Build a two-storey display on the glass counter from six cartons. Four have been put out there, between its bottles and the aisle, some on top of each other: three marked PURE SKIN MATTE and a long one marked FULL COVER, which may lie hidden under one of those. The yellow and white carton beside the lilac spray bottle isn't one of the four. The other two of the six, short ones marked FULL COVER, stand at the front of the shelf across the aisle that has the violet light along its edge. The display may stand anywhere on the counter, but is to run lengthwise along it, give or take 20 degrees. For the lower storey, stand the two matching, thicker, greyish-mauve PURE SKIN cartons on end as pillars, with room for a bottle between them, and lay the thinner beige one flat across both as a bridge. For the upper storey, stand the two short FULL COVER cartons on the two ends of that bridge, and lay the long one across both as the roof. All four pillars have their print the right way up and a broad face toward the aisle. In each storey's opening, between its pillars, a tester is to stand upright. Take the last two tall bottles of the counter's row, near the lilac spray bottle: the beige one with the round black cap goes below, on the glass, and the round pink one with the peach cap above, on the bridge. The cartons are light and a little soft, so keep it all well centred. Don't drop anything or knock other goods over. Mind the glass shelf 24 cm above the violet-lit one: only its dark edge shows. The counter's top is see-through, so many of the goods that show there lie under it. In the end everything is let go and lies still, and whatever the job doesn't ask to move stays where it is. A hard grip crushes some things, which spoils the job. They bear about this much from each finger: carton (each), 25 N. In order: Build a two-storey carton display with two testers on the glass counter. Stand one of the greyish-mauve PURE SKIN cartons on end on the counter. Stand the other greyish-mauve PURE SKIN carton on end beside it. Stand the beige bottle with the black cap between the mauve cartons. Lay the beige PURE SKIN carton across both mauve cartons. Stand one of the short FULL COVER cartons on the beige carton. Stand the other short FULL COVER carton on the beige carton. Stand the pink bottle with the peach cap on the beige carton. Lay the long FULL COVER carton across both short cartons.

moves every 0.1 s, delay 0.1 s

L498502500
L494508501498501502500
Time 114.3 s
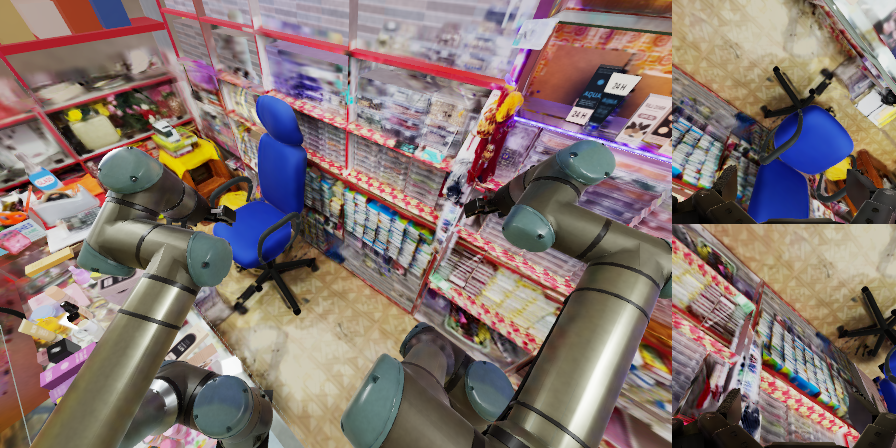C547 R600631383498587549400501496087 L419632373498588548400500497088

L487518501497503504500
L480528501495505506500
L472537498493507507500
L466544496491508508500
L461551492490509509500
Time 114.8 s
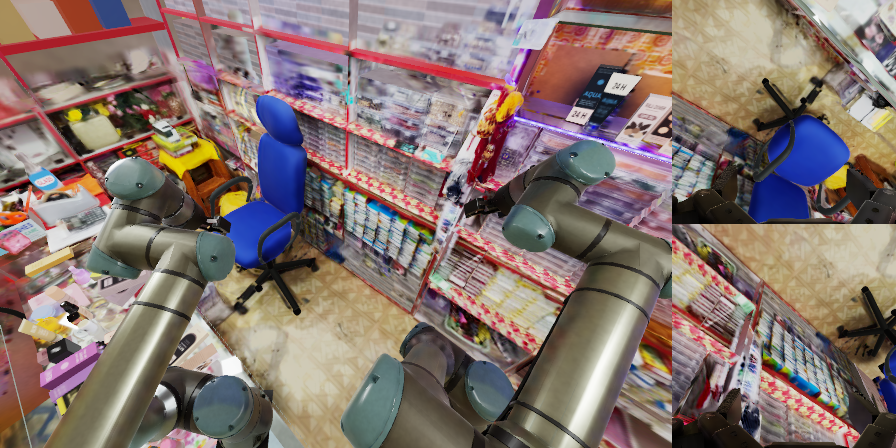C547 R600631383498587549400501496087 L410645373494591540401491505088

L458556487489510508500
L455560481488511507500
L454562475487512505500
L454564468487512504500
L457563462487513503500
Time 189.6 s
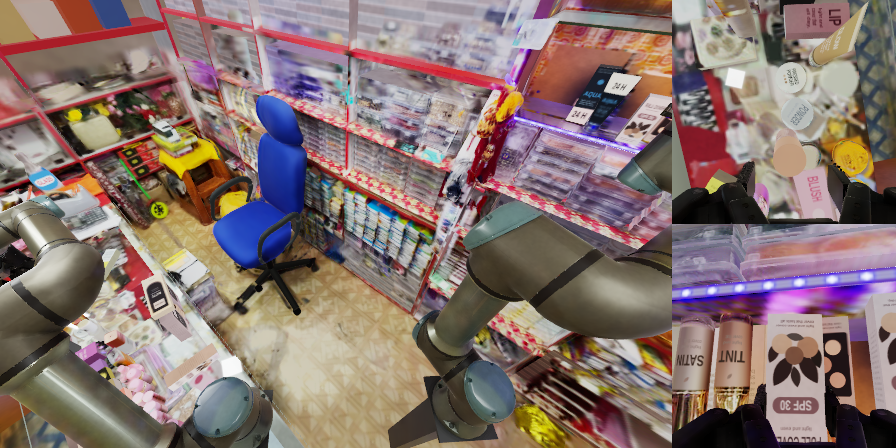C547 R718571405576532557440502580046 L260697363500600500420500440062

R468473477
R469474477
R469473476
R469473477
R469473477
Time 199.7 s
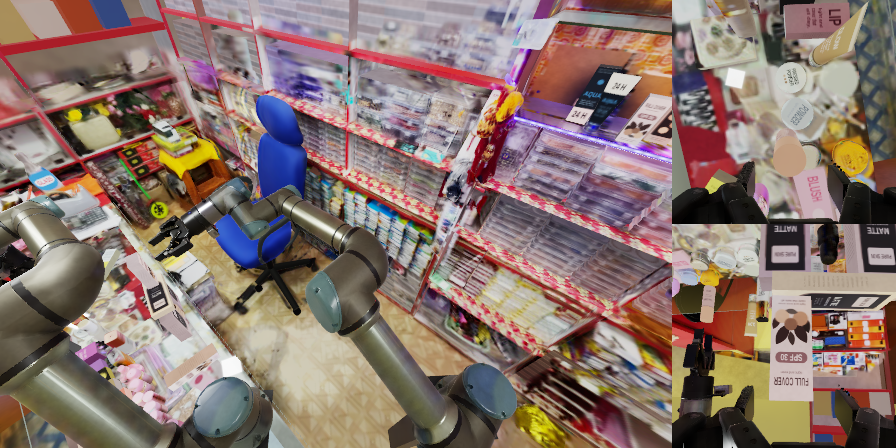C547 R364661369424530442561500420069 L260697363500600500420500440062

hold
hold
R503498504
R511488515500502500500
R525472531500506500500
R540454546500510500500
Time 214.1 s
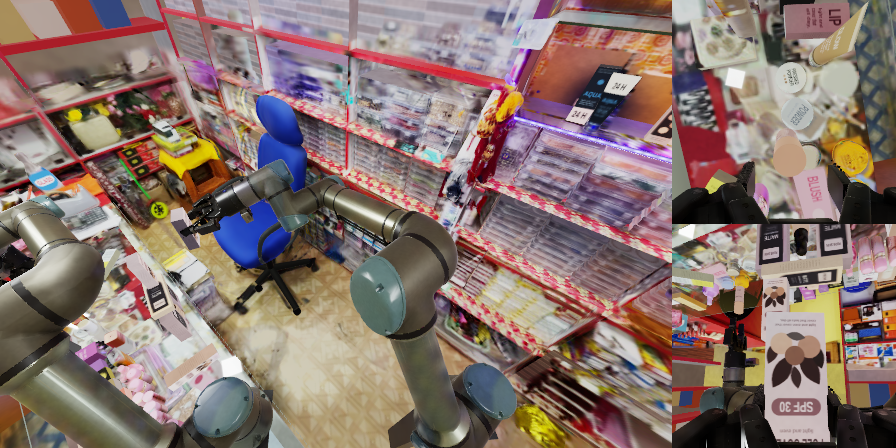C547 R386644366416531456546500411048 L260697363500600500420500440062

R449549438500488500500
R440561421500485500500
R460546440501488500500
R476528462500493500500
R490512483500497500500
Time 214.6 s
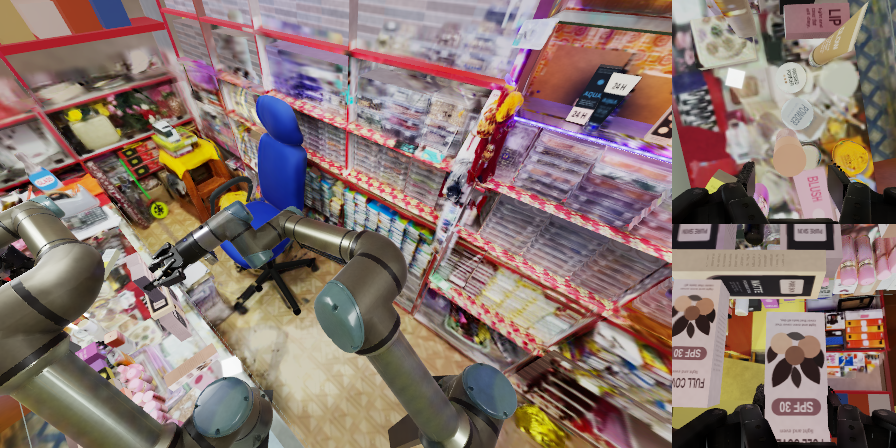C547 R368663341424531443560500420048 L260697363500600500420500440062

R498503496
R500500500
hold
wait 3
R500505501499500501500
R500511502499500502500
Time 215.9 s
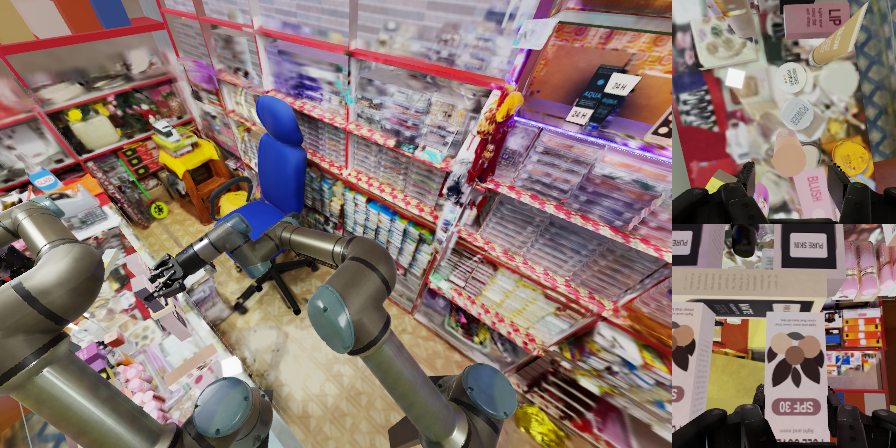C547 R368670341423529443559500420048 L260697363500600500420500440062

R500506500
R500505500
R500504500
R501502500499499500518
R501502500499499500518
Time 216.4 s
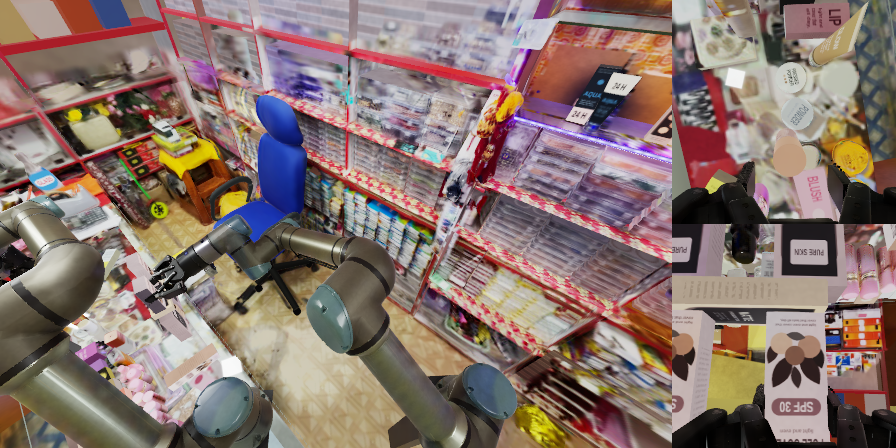C547 R368671341423528443560500420054 L260697363500600500420500440062

R500502500500500500518
R499500500500500500505
R500500500
hold
hold
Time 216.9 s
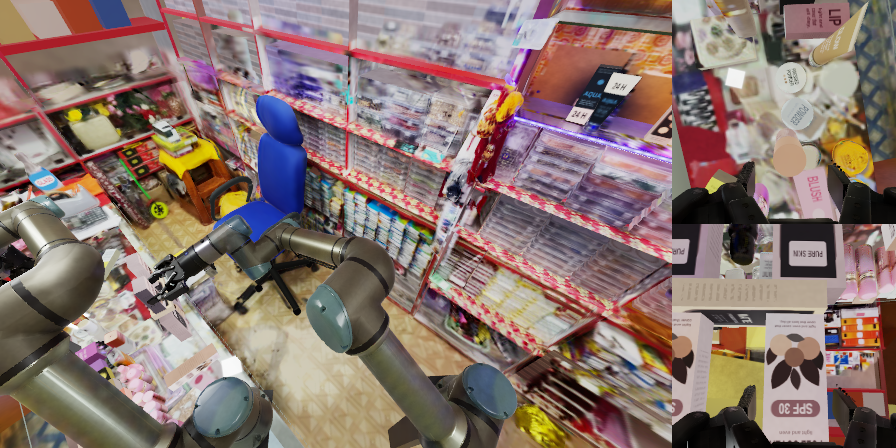C547 R368671341423528442560500420065 L260697363500600500420500440062

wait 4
R505495504
R510490507
R520479514
R525472518
R531466522
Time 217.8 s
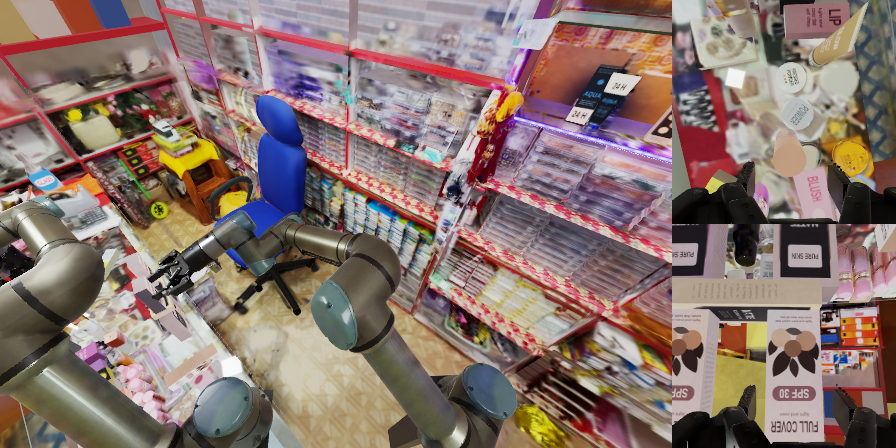C547 R375665346423528442560499420065 L260697363500600500420500440062

R532465523
R533464524
R533465524
R534465523
R534464523
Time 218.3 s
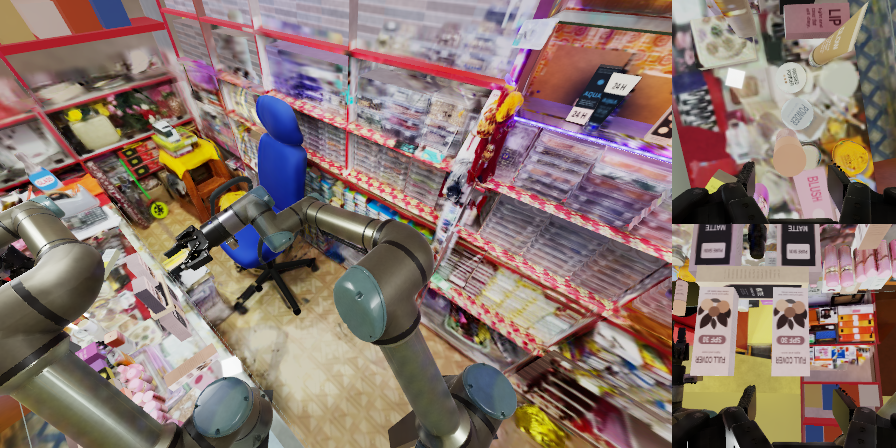C547 R388651356423528442560499420065 L260697363500600500420500440062

R534464524501500500522
R533464524501500500522
R521476515501500501521
R509488506500500501508
R500498499
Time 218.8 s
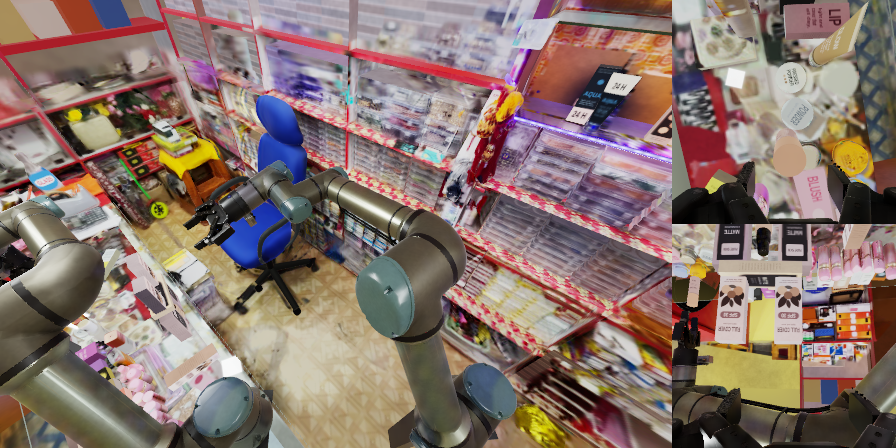C547 R400640365423528442560500420087 L260697363500600500420500440062

hold
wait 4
L501506499
L501512499
L502517499
L501516499
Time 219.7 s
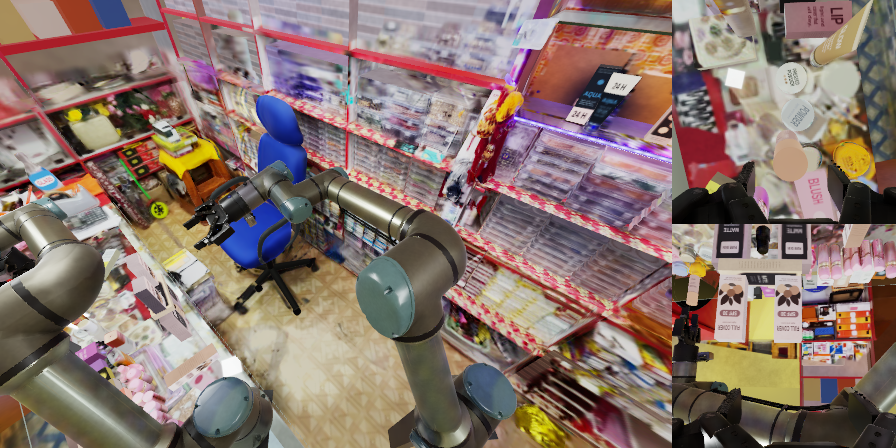C547 R400639365423528442560500420087 L260701363500600500420500440062

L501518499
L500518499
L500518499
L500518499
L500516500
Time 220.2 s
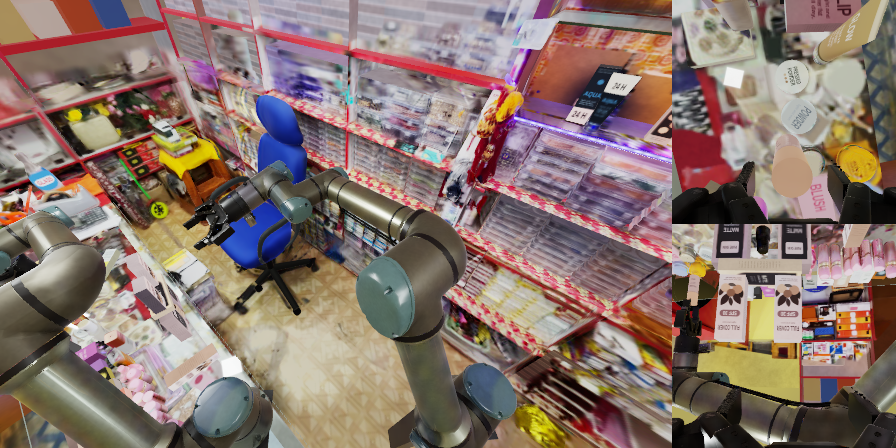C547 R400639365423528442560500420087 L260708363500600500420500440062

L500514500
L501510500
L501507500
L501505500
L500505500
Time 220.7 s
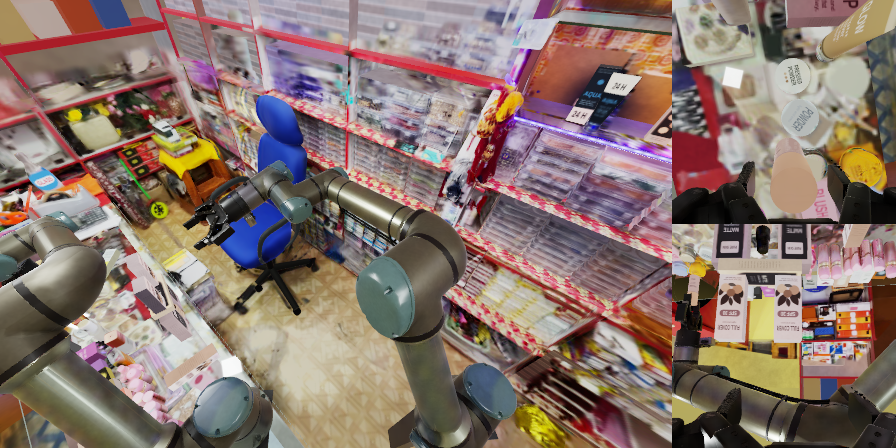C547 R400639365423528442560500420087 L260712363500600500420500440062

L500504500499500499460
L500503500499500499460
L500501500500500500460
L500501500500500500460
L501501500500500500466
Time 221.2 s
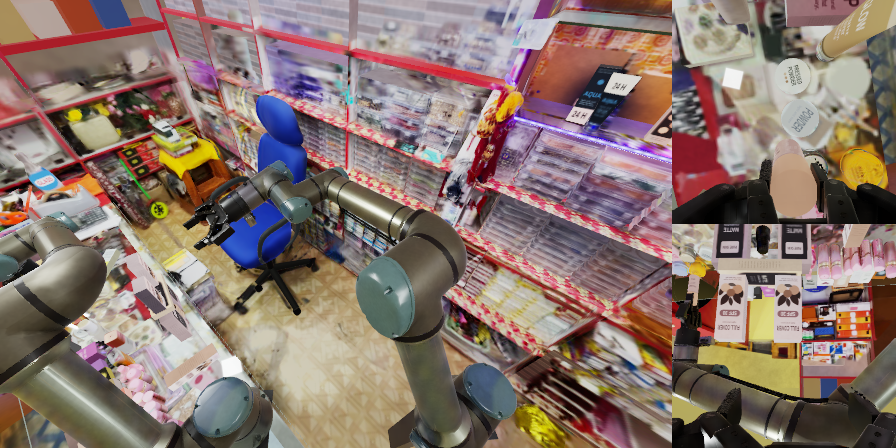C547 R400639365423528442560500420087 L260712363500600500420500440035

L501501500500500499466
L500501500500500500466
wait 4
L501493500
L501485500
L501468500
L500455501
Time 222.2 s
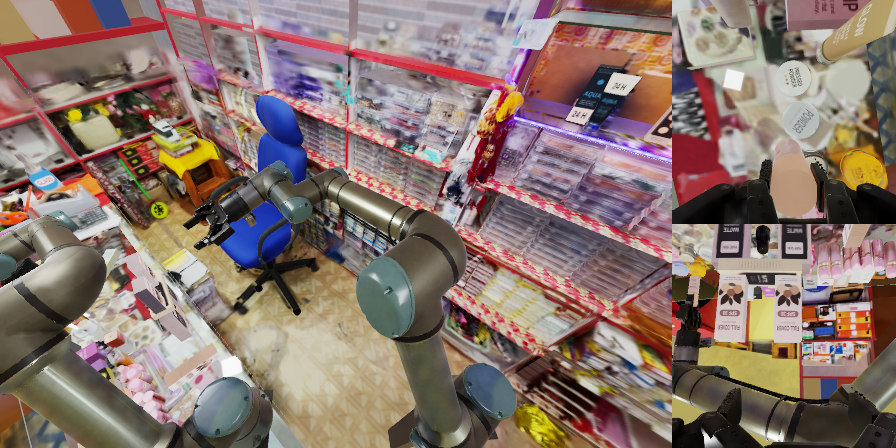C547 R400639365423528442560500420087 L260706363501600500420500439034

L506444500
L512440500
L520437499
L523438498
L528440497
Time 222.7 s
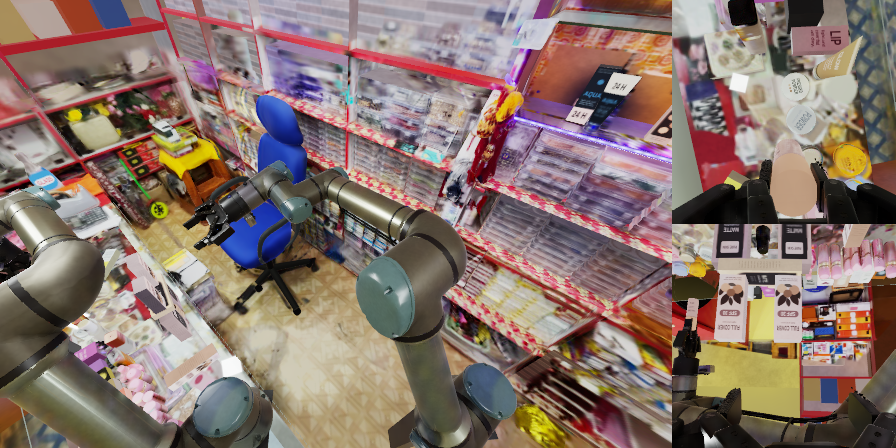C547 R400639365423528442560500420087 L268681362501600500420500439034

L530441497
L533442497
L534444496
L522464498
L509483500
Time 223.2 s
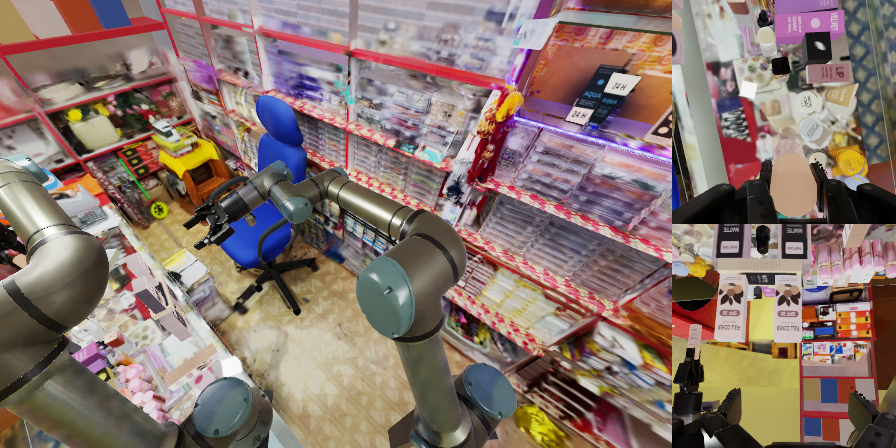C547 R400639365423528442560500420087 L280659361500600500420500439034

L500498501
L500498501
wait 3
L507495502
L526485506
L553471511
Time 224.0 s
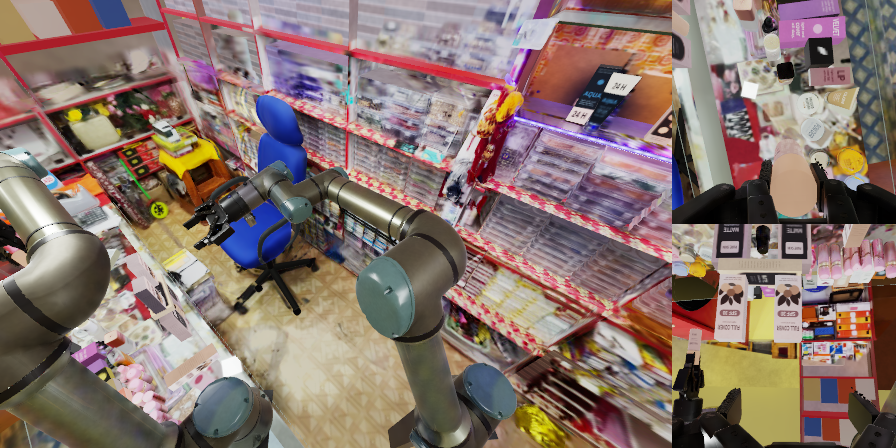C547 R400639365423528442560500420087 L286656362500600500420500440034

L580459511
L599454507
L611456498
L613462488
L609471478
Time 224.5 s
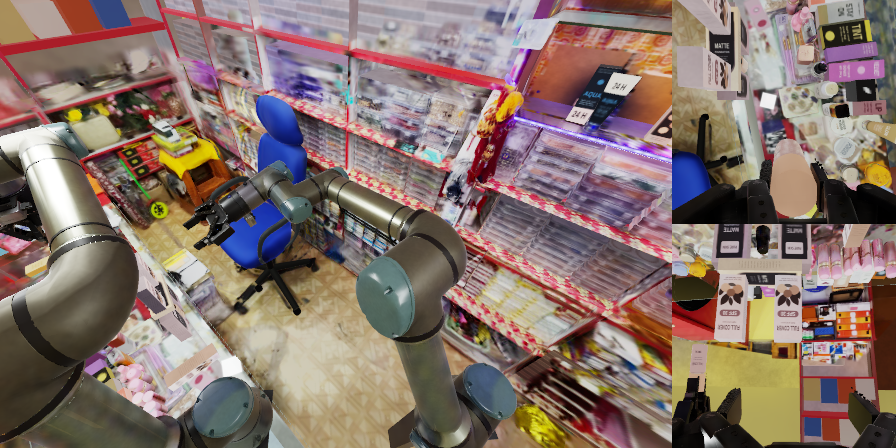C547 R400639365423528442560500420087 L332637363500600500420500440034

L598479472
L581488470
L560495473
L536499481
L516500491
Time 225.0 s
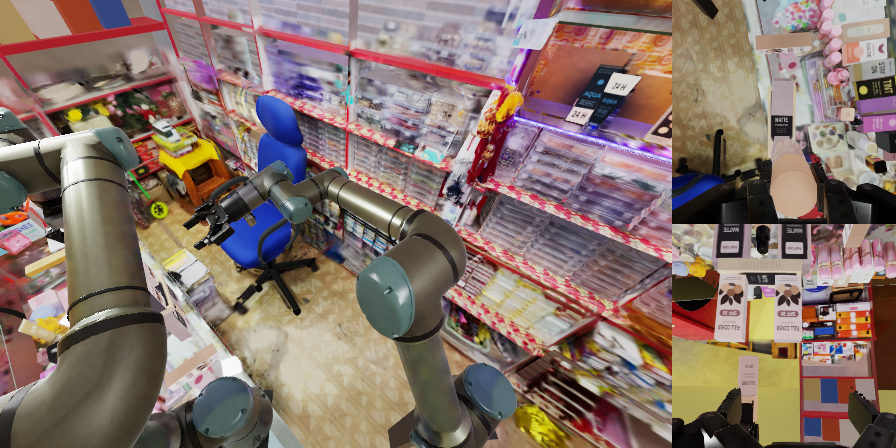C547 R400639365423528442560500420087 L361633352500600500420500440034

L504500497
hold
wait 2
L500506500
L501512500
L500516500
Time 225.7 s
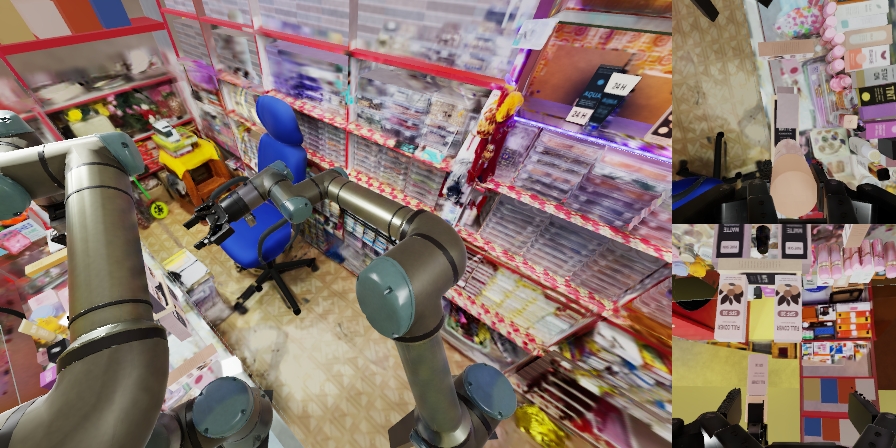C547 R400639365423528442560500420087 L362635352500600500420500440034

L500516500
L500516500
L500516500
L500516500
L499516501
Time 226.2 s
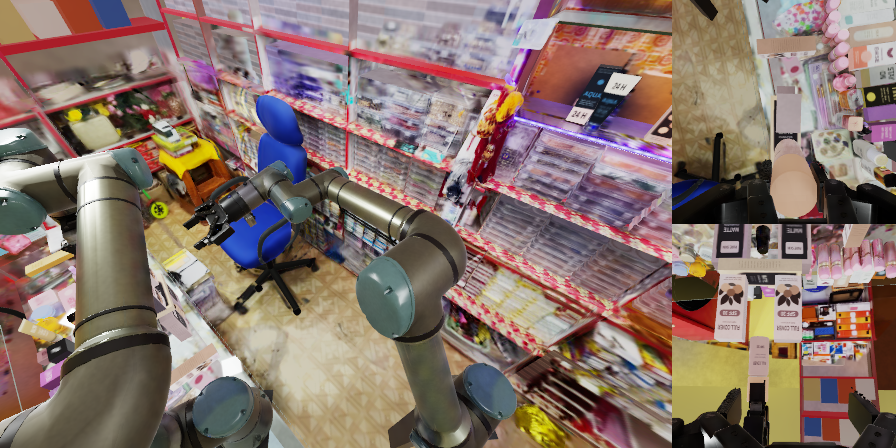C547 R400639365423528442560500420087 L362642352500600500420500440034

L500515501
L500515501
L500516500
L500516500
L500516500
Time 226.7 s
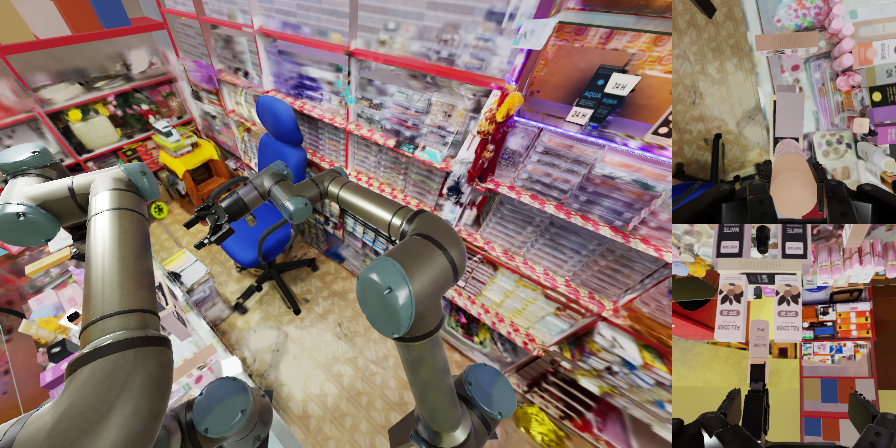C547 R400639365423528442560500420087 L362650352500600500420500440034

L500515501
L499516501
L500516501
L500516500
L500516500
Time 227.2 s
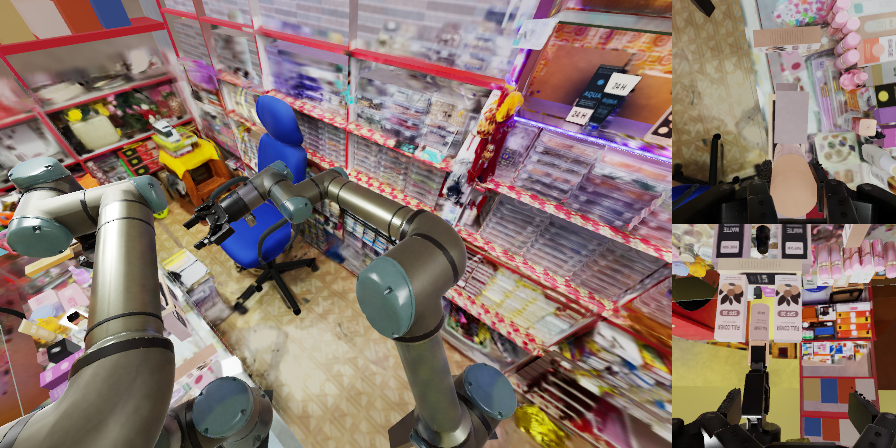C547 R400639365423528442560500420087 L362657352500600500420500440034

L500516501
L500516501
L500516501
L500516501
L500515501
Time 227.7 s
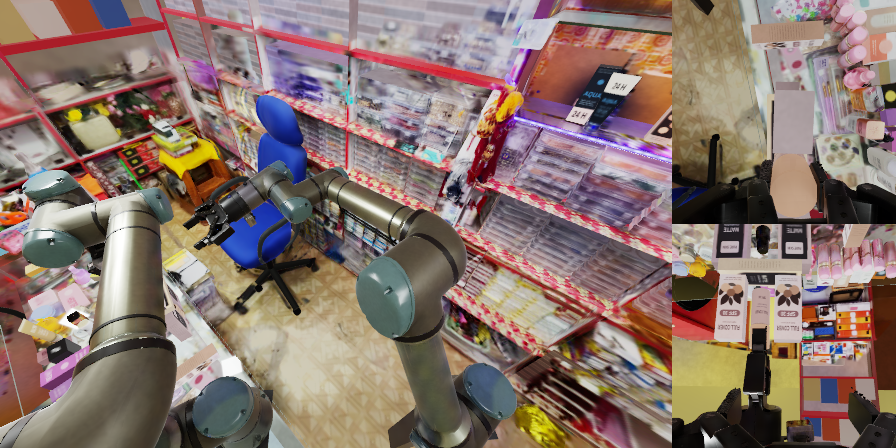C547 R400639365423528442560500420087 L362664352500600500420500440034

L500513501
L500509501
L500507501
L500505501
L500505501
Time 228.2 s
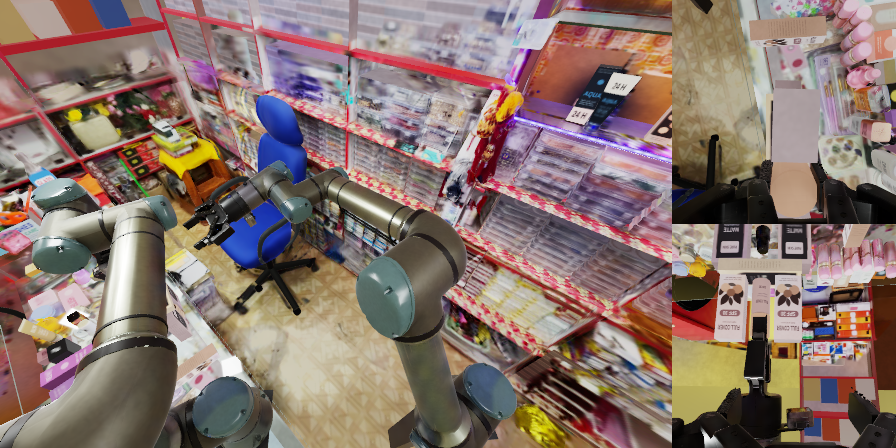C547 R400639365423528442560500420087 L362668352500600500420500440034

L500503501500500500518
L500502501500500500518
L500500501500500500518
L500500501500500500513
L500500500
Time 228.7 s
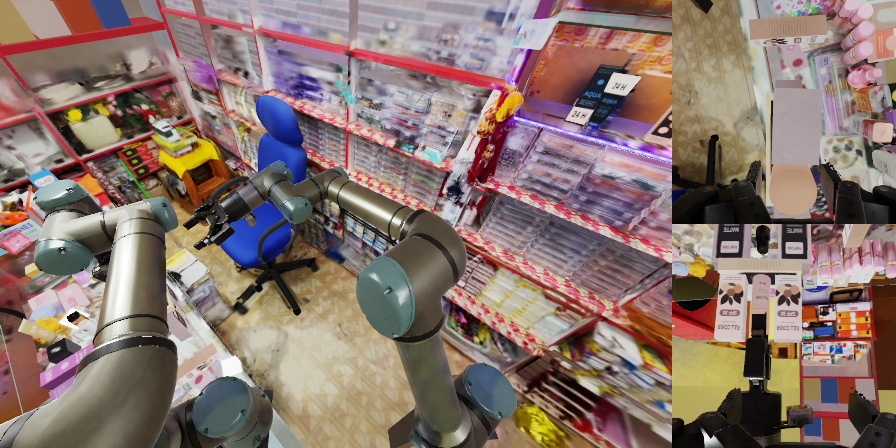C547 R400639365423528442560500420087 L363669352500600500420500440052

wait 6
L500492500
L500484500
L500469500
L500460499
L506454491500508500500
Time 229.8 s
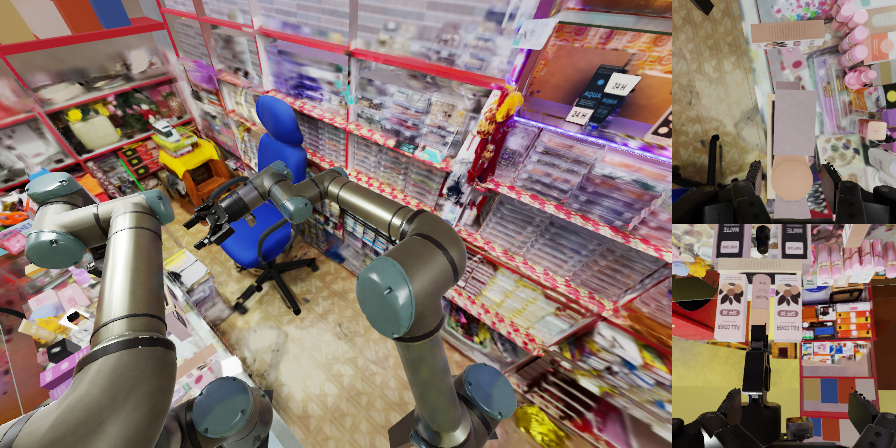C547 R400639365423528442560500420087 L363657351500600500420500440052

L512455482500516500500
L519458473500522500500
L521461471500522500500
L524465468500522500508
L524466467500522500508
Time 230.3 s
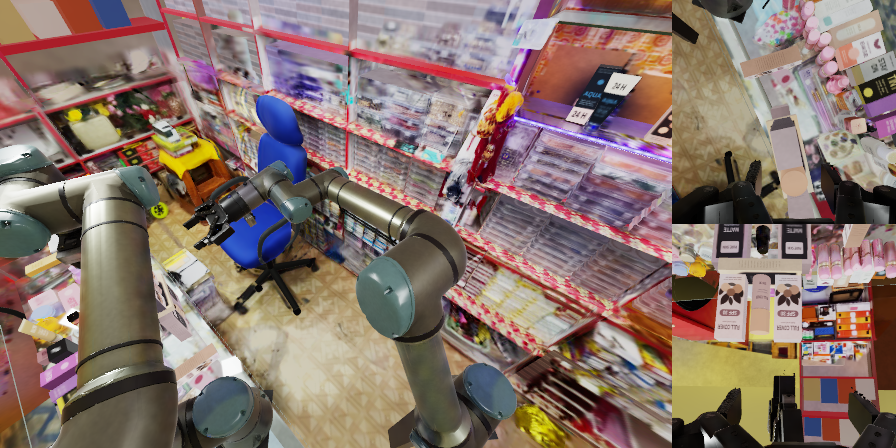C547 R400639365423528442560500420087 L370641341500600499406500466052

L516479479501514500508
L506491491501506500500
hold
hold
hold
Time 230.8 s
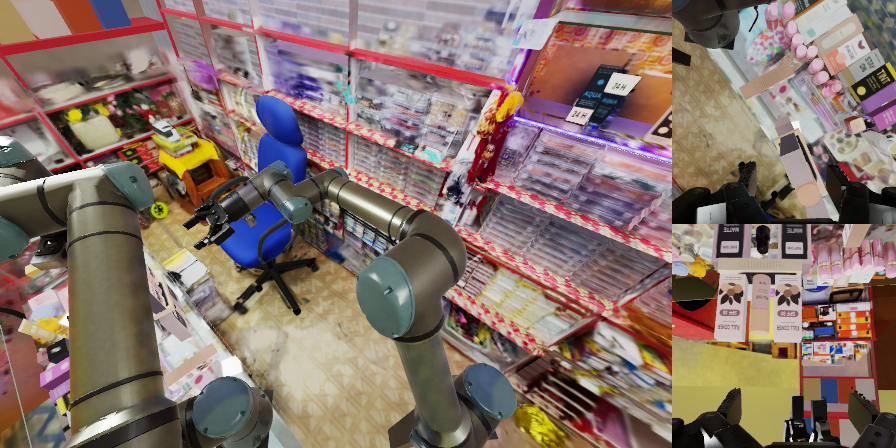C547 R400639365423528442560500420087 L374636335500600500402500479060

hold
L501502499500501500500
L504509496500506500500
L509519491500512500500
L513529485500519500500
L516537481500524500500
L518545478500529500500
L520551476500531500500
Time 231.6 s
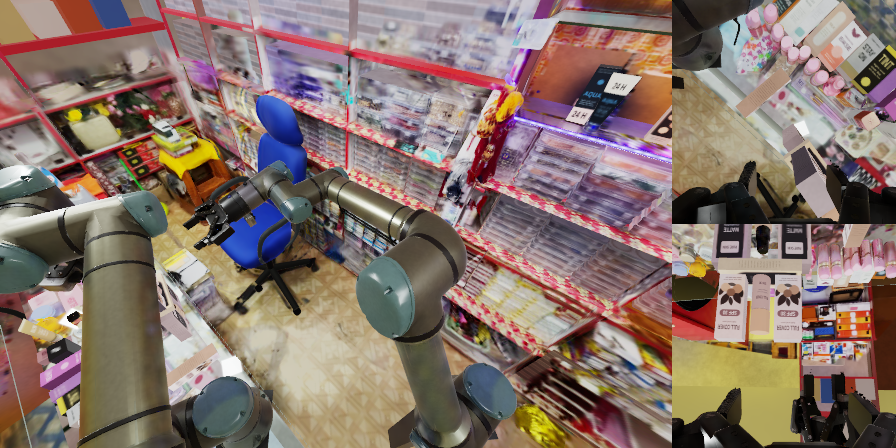C547 R400639365423528442560500420087 L380650328500600500400500508060

L520556474500533500500
L519558474500533500500
L518558474500533500500
L516556476500530500500
L514551478500527500500
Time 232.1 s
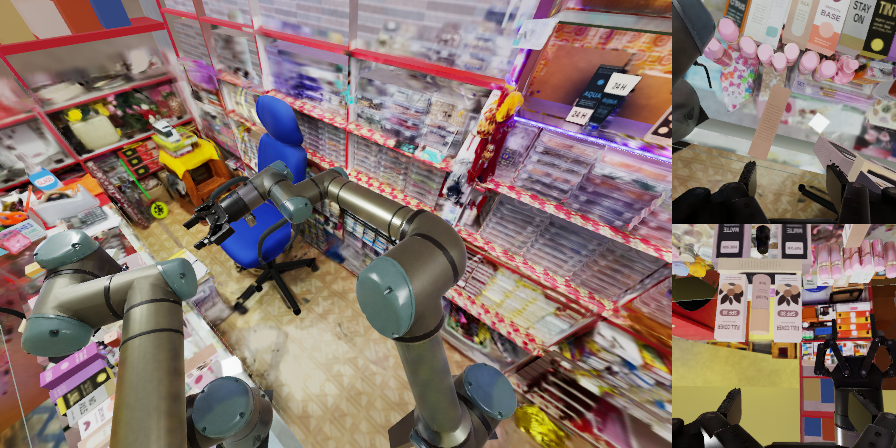C547 R400639365423528442560500420087 L389678315500600500419500559060

L511544482500523500500
L509534486500518500500
L505522492500511500500
L502509496500505500500
L500502499
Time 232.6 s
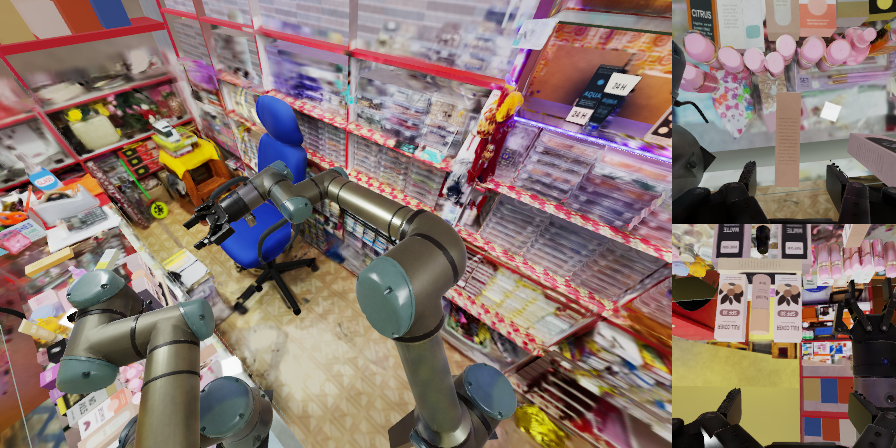C547 R400639365423528442560500420087 L392690311500600500434500575060

hold
hold
hold
L500506500
L500512500
L500516500
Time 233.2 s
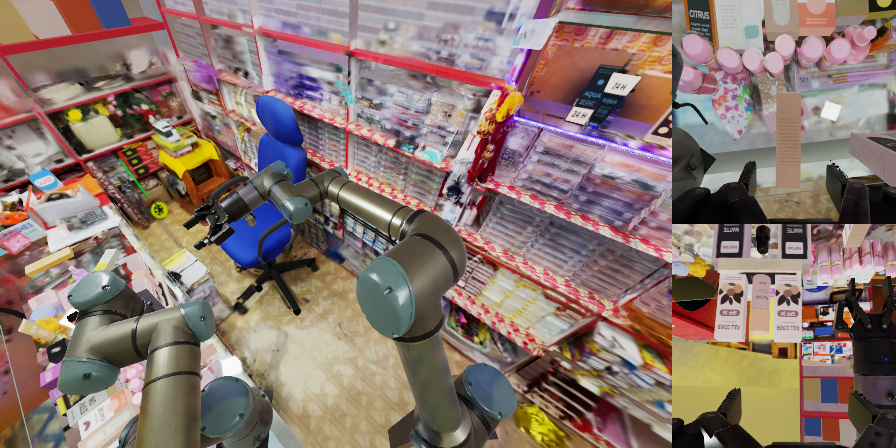C547 R400639365423528442560500420087 L392692311500600500434500575060

L500516500
L500517501
L500517501
L500517500
L500516500
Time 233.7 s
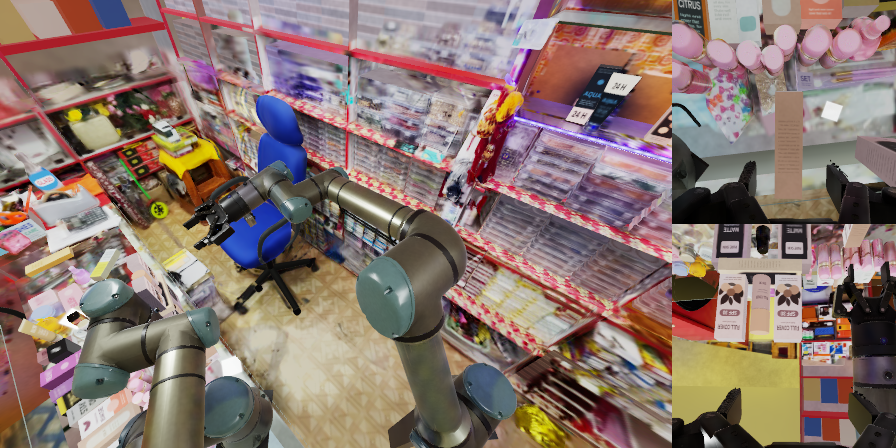C547 R400639365423528442560500420087 L392699311500600500434500575060

L499517500
L499517500
L500517500
L500516500
L500516501
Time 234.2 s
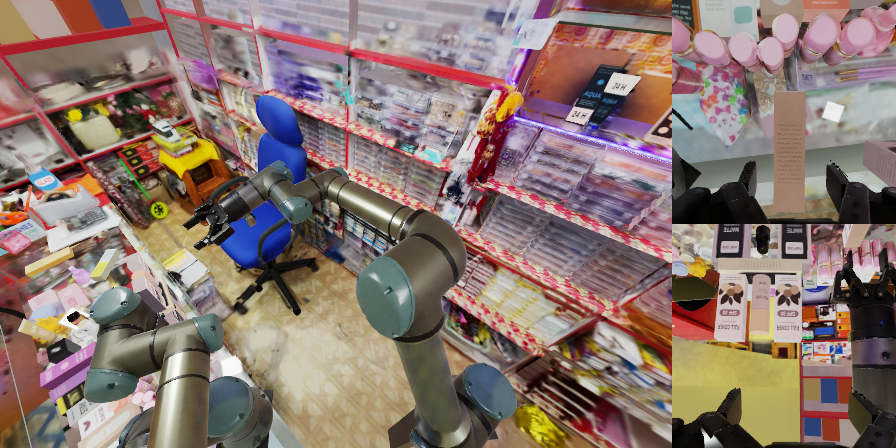C547 R400639365423528442560500420087 L392706311500600500434500575060

L500517500
L500517500
L500517500
L500516500
L500517500
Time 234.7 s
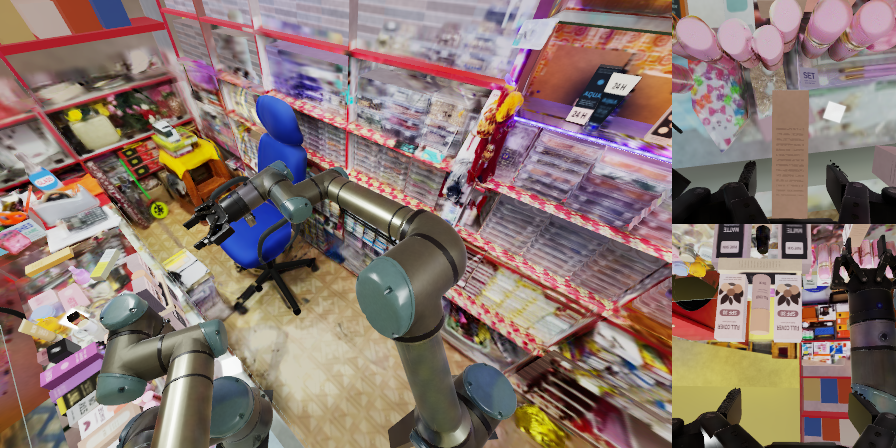C547 R400639365423528442560500420087 L392714311500600500434500575060

L500517500
L500517500
L500516500
L500516500
L500517500
